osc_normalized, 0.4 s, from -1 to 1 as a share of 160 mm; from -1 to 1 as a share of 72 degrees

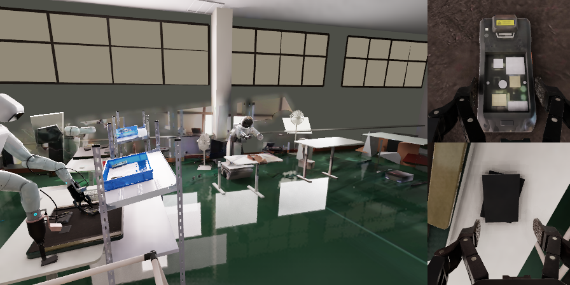R 341 -313 51, 3 1 -100, 39 -92 0, 67. L 469 187 46, 50 -46 -73, -68 -73 -1, 69. Camera 898 -1632 938, 32 92 -21, 95 -33 0

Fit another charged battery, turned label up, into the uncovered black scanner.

[0.000, 0.000, 0.000, 0.000, 0.000, 0.000, -0.36, 0.004, -0.001, 0.001, -0.004, -0.003, -0.004, -0.72]
